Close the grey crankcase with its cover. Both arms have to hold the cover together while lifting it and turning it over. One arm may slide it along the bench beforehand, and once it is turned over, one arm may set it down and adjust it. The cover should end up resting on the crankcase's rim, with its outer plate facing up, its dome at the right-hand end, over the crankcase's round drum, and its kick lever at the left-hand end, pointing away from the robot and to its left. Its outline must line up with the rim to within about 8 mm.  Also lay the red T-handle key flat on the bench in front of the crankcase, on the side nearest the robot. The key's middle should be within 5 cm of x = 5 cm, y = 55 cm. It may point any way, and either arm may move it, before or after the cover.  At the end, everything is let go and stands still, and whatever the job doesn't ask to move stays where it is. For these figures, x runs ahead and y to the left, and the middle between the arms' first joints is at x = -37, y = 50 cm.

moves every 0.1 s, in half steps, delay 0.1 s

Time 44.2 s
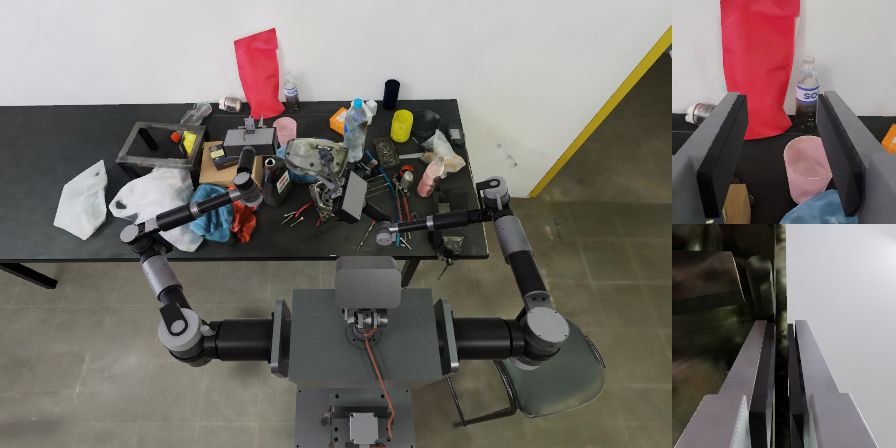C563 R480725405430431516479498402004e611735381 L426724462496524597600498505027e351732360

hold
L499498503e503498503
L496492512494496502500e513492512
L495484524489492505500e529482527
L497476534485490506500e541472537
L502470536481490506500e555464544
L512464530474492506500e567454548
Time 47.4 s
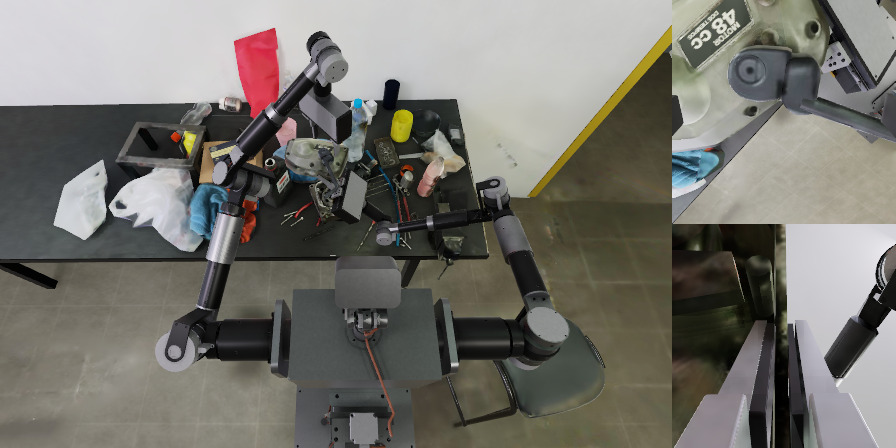C563 R480725405430431516479498402004e611735381 L486697410500600501567501426082e429679373

L497516503e481498501
L495514504
L498520505
L498520505
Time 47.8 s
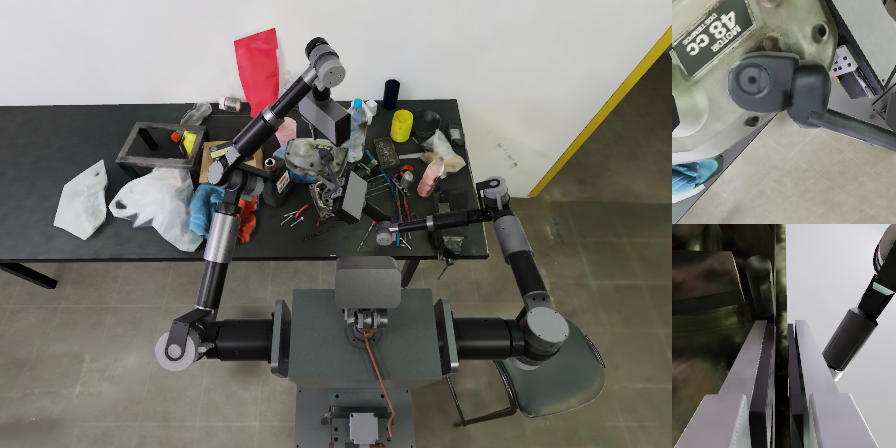C563 R480725405430431516479498402004e611735381 L486701411500600501567501426082e426680374

L498516501
L500516500e486500502
L500516500e485496500
L496512502
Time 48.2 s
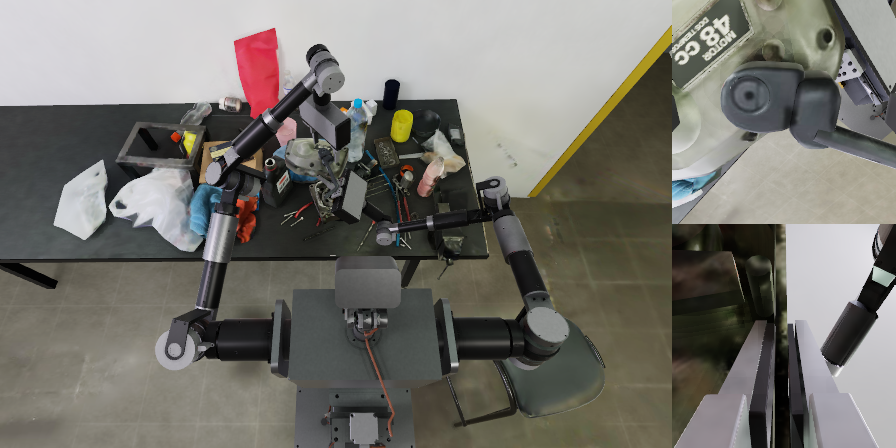C563 R480725405430431516479498402004e611735381 L485705411500600501567500426082e424682375

L498510501
L500510500
L500510500
L500510500
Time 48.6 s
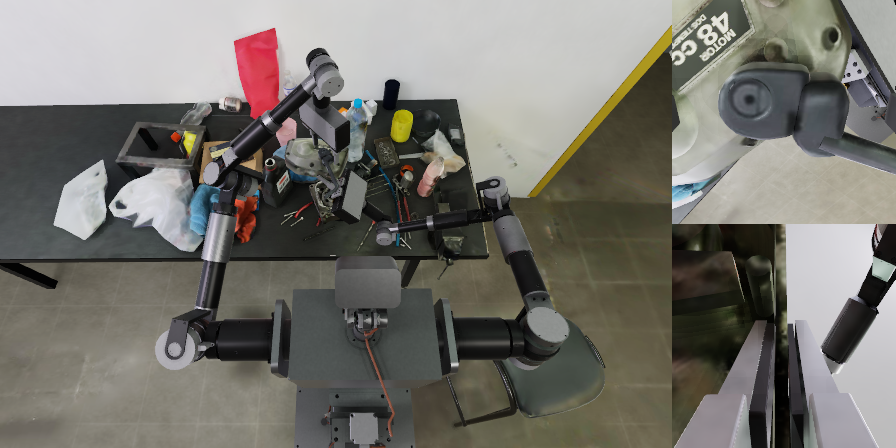C563 R480725405430431516479498402004e611735381 L485707411500600501567501426082e423683376

L498508501
L500506500e490492497
L500506500e490488497
L496504502
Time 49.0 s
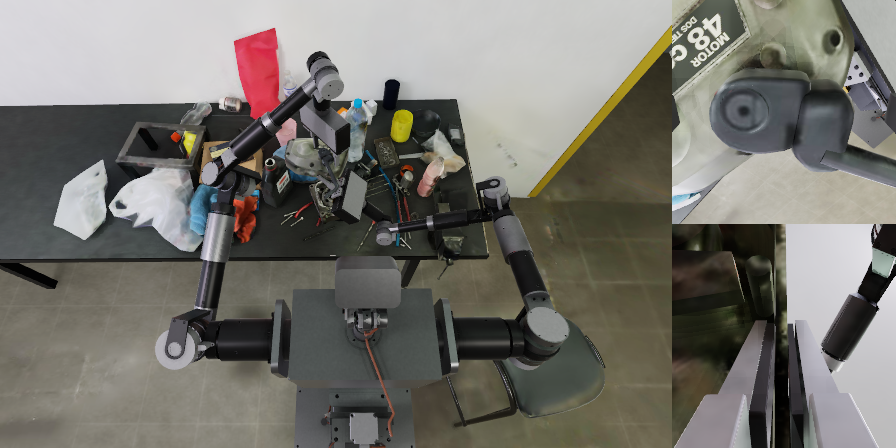C563 R480725405430431516479498402004e611735381 L485709411500600501567500426082e421683376

L498504501
L500506500
L500504500
L500504500
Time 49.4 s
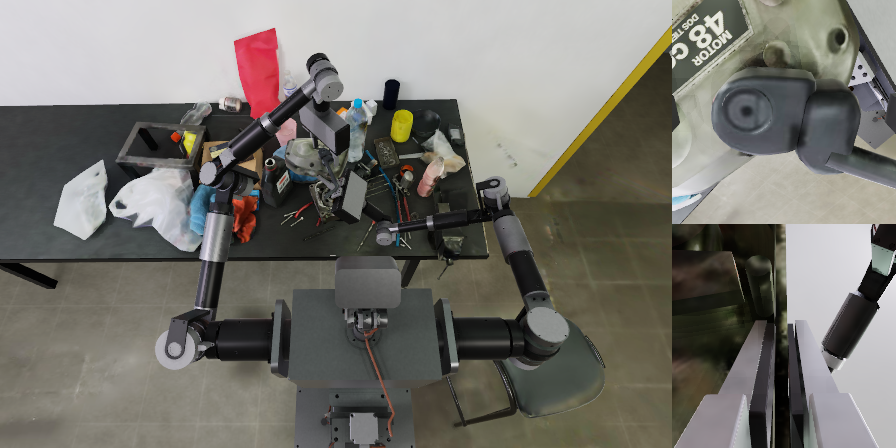C563 R480725405430431516479498402004e611735381 L485709411500600501567501426082e421683376

L500506500
L500506500
L500504500e492490497
L500504500e492488497
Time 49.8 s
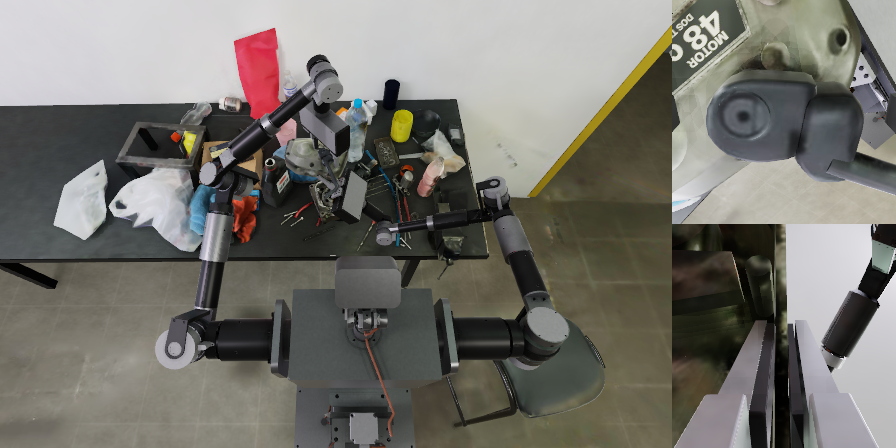C563 R480725405430431516479498402004e611735381 L486711411500600500567500426082e420684376

L498504501
L500504500
L500504500
L500502500500500500460
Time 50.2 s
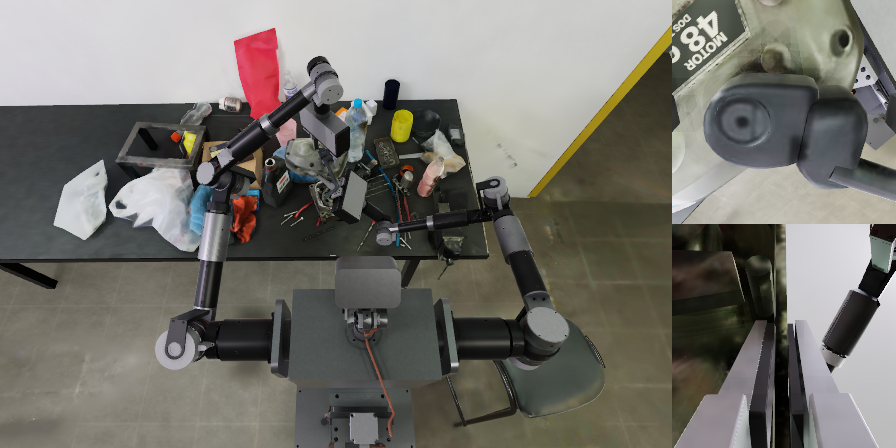C563 R480725405430431516479498402004e611735381 L485711411500600501567501426082e419683376

L500500500500500500460
L500500500501500502460
L500500500501500502460
L501500502500500500460
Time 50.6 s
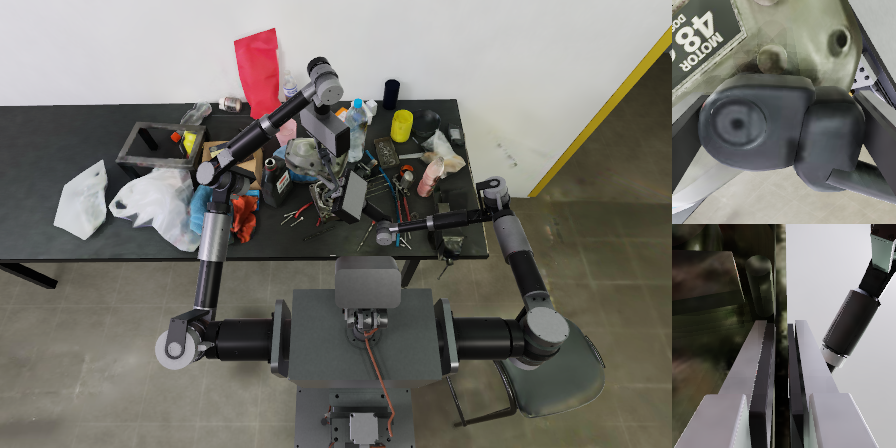C563 R480725405430431516479498402004e611735381 L486711411500600501567500426054e419683376

L498500501500500500460
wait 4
R500500500500498500523
R501500502500498500523
R498504501498500501506
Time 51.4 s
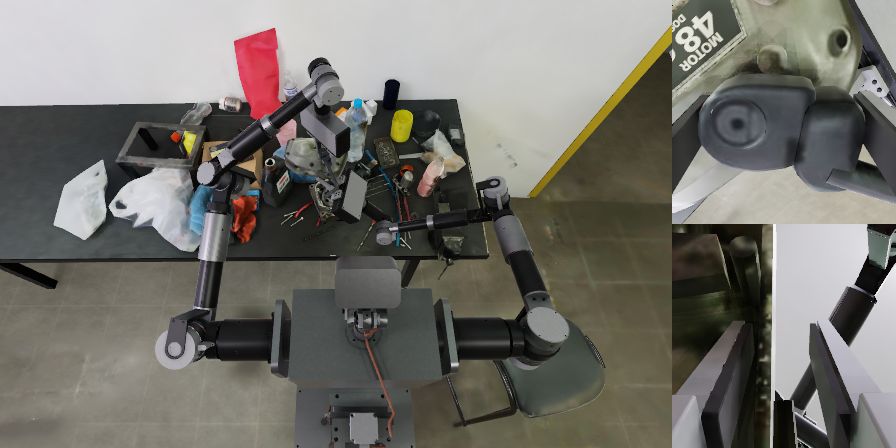C563 R480724404430430515480500402026e611735381 L485712412499600501567501426054e419683376

hold
hold
hold
hold
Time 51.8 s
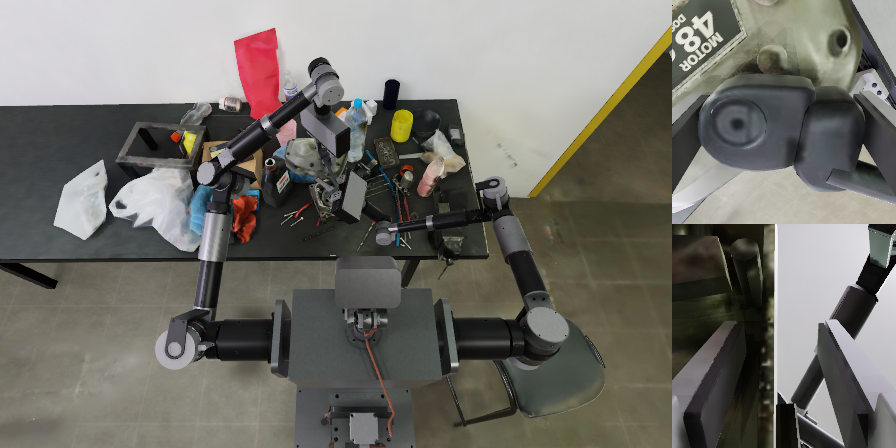C563 R481724404431429515480499402026e613737380 L486712412500600501567501426054e419683376

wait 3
R527528497e518512497
R576578486e551532488
R586590482e557536485
R541548494e529518492
R507510501
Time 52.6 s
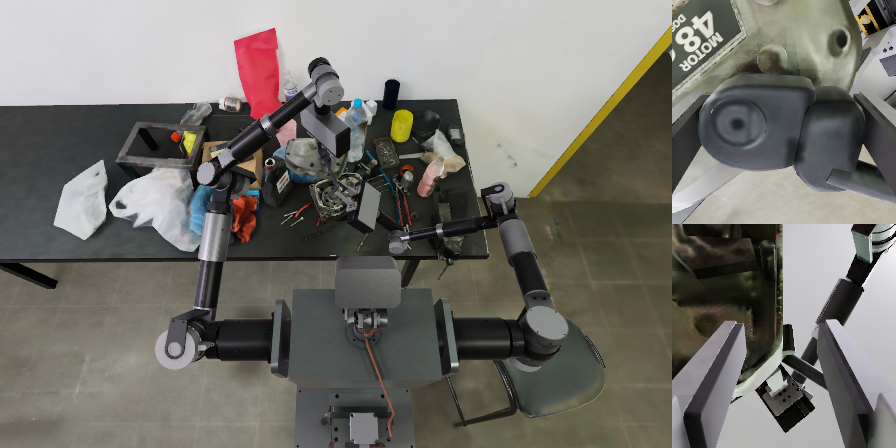C563 R493737402430430516479499402026e618741379 L486712411500600501567501426054e419683376

hold
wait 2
R502502504499502498500e503496501
R500504515497506493500e508484503
R502508532495510487500e516470507
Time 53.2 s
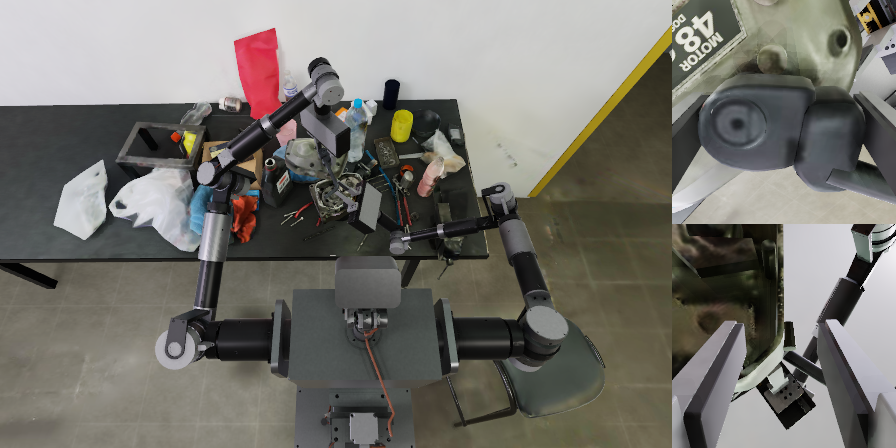C563 R493737404430431518477498403026e620738379 L486712411500600501567501426054e419683376

R505512543492514480500e525456507
R509520553489516474500e531442507
R517528556487518469500e535432505
R525536555487520464500e541424500
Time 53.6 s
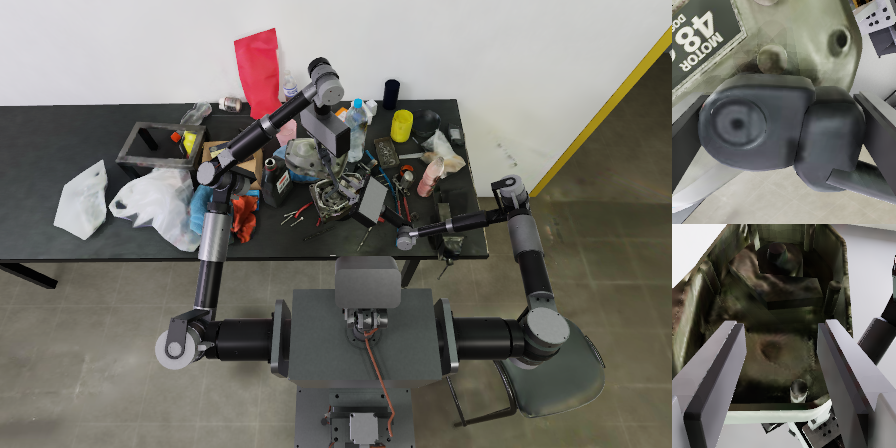C563 R495742415421449533465495407026e626727380 L486712411500600501567501426054e419683376

R535544548484518461500e542420498
R545554540481516458500e544416492
R553556528483516459500e544416486
R560558514481514460500e543420482
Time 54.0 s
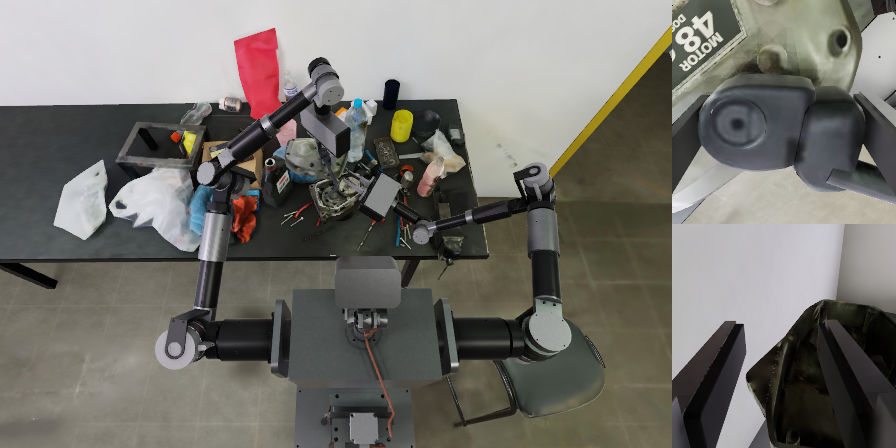C563 R504754423415481549451496413026e635710378 L486712411500600501567501426054e419683376

R565560499480510461500e543422478
R566554488479508465500e539428475
R564548478482506471500e534436473
R558540472483504475500e529446475
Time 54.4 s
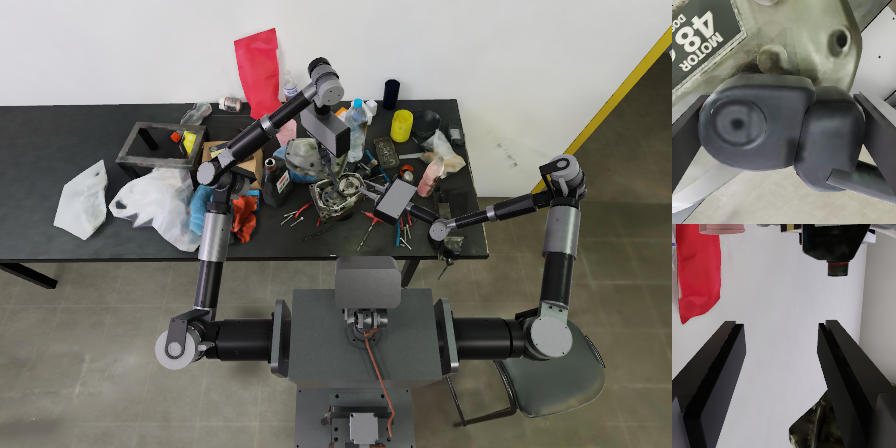C563 R518768421417513555445496417026e643696373 L486712411500600501567501426054e419683376

R549532473485502480500e525456477
R536520477490500487500e518468482
R521512487494500492500e511482489
R507504497e505494496
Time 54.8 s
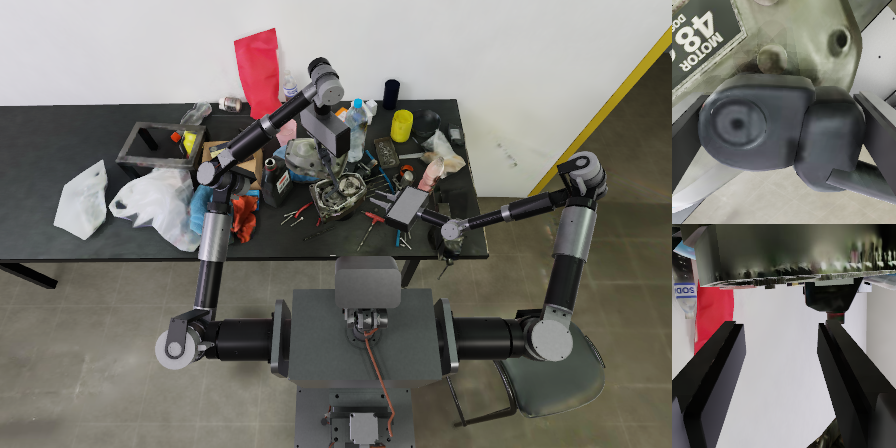C563 R526773415420527553444496417026e647689370 L486712411500600501567501426054e419683376

hold
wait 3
R499496503499502503500e498500501
R496488510498506505500e498504501
R492478523496510510500e499508503
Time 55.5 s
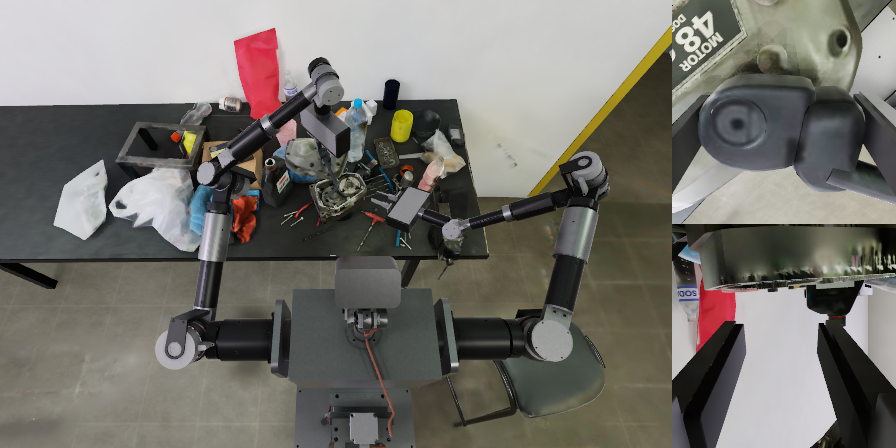C563 R526773416421527555442494419026e647689370 L486712411500600501567501426054e419683376

R488466535493516516500e500514504
R486460545491520519500e500518504
R488452555487524525500e499522507
R493446561484528530500e499526507
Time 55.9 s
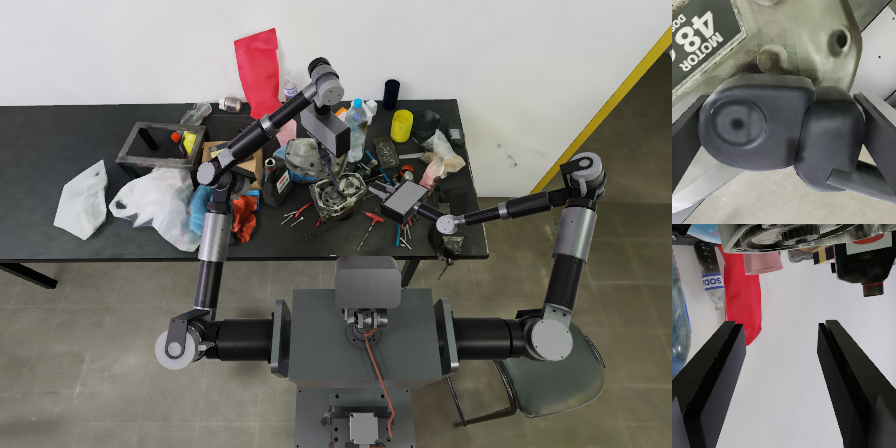C563 R524764426427520565432479430026e647692371 L486712411500600501567501426054e419683376

R499444565483532533500e497530508
R505444569478534535500e497532508
R512446571475536539500e499534507
R522452569471540540500e497538508
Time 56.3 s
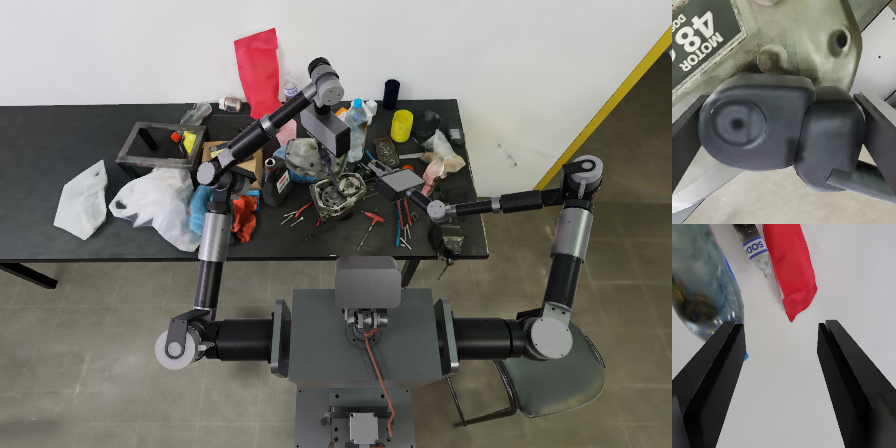C563 R526751443445514582426446460026e646700373 L486712411500600501567501426054e419683376

R526460563467540542500e495538509
R533468558464540543500e494538507
R535478548460538545500e496540506
R537488537457538544500e496540506
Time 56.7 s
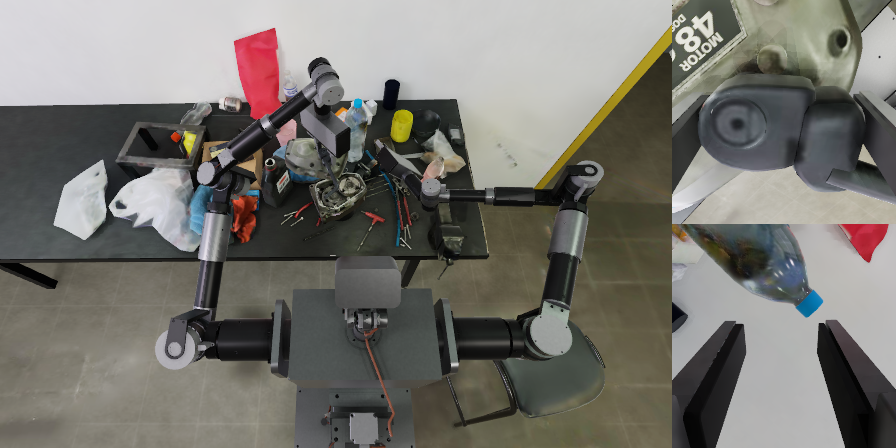C563 R532746453463523590440420496026e645707374 L486712411500600501567501426054e419683376

R534494525453536543500e493540505
R528500510451534544500e495540504
R523504497448530543500e494538502
R515504483446524542500e496538502
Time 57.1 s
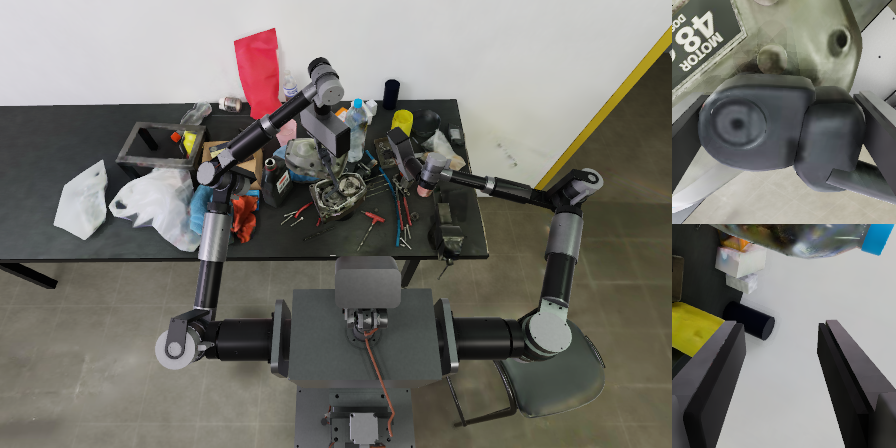C563 R538746455476548584472413541026e644715375 L486712411500600501567501426054e419683376

R510500472446522542500e496536502
R502492462448518541500e496534502
R496484454447512539500e496534500
R493474447449506538500e497532499
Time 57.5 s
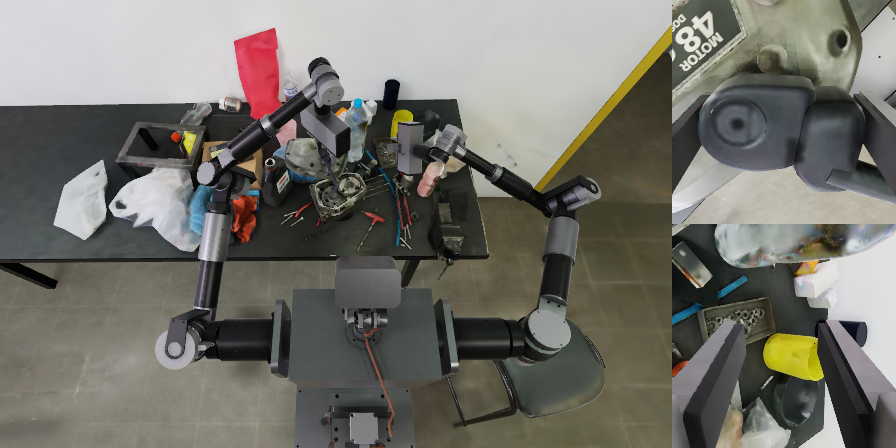C563 R539745447467571562504435576026e643723375 L486712411500600501567501426054e419683376

R494464444452504537500e499530498
R496458443456500535500e497528499
R499450444460496534500e499526498
R504446446465494530500e499522498
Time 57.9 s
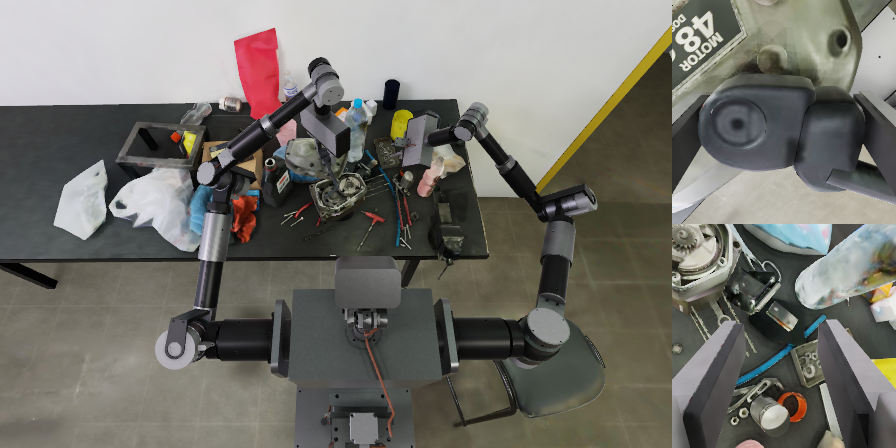C563 R538735433447577535516468593026e642729375 L486712411500600501567501426054e419683376

R505444450468494528500e499520498
R510444455474492526500e499518498
R513448462479492522500e499516498
R512456467482492518500e499512498
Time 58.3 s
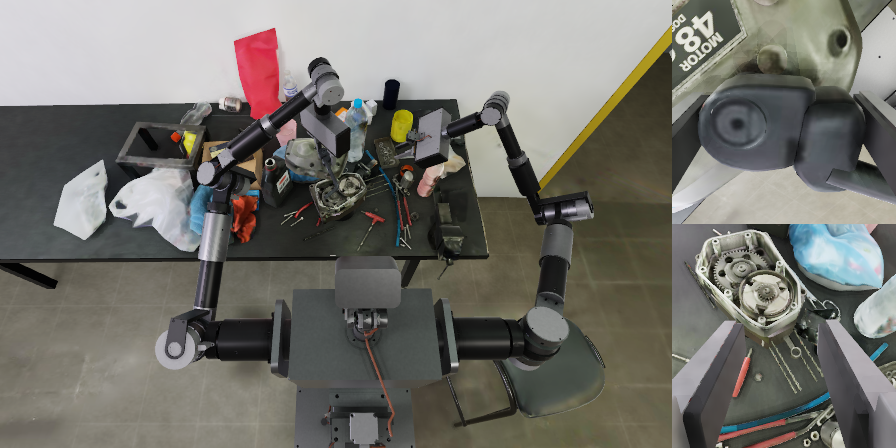C563 R540723423431571516514492599026e642732374 L486712411500600501567501426054e419683376

R513464473486494514500e501510497
R510474483491496510500e499508498
R505486491496498506500e500504500
R501496497e502502499
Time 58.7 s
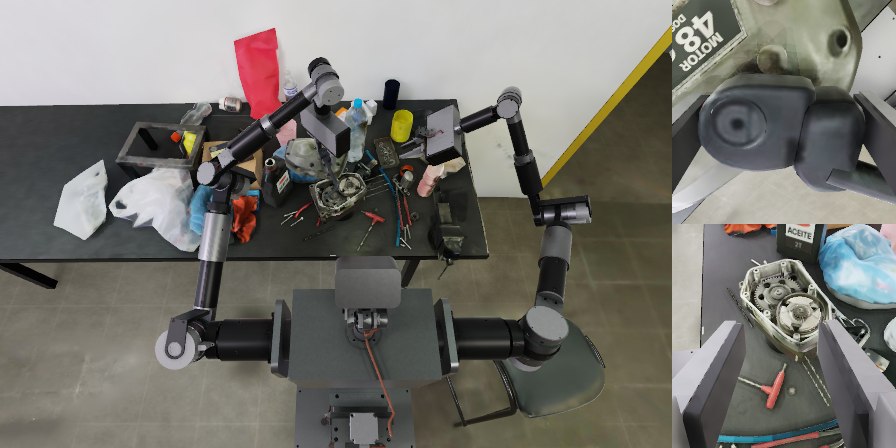C563 R542717419425566508511500599026e642734374 L486712411500600501567501426054e419683376

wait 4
L501502502e500500500
L501502502500502500490e498502501
L501504502500508500490e498504501
L500508504499512498490e496506502
